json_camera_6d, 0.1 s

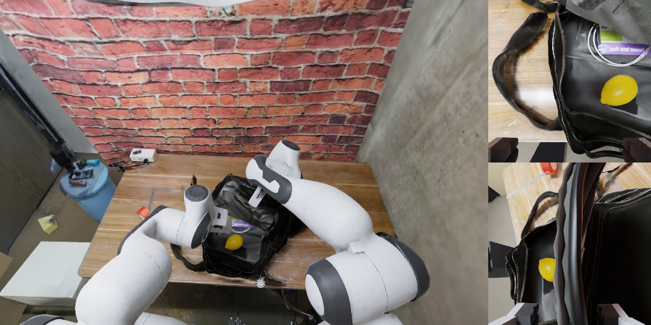R 52 140 984, -37 71 60, 39 -47 79, 43. L -147 268 938, -3 63 78, 100 6 -1, 78. Camera 1146, 1 -64 -77
{"right": {"position": [0.052, 0.140, 0.984], "rotation": [-0.840, -0.532, 0.104, 0.393, -0.466, 0.792], "gripper": 0.043}, "left": {"position": [-0.147, 0.268, 0.938], "rotation": [0.050, -0.774, 0.631, 0.998, 0.056, -0.010], "gripper": 0.078}}

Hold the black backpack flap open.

{"right": {"position": [0.050, 0.119, 0.984], "rotation": [-0.826, -0.562, 0.053, 0.379, -0.481, 0.791], "gripper": 0.045}, "left": {"position": [-0.107, 0.284, 0.967], "rotation": [0.033, -0.767, 0.641, 0.999, 0.037, -0.008], "gripper": 0.078}}
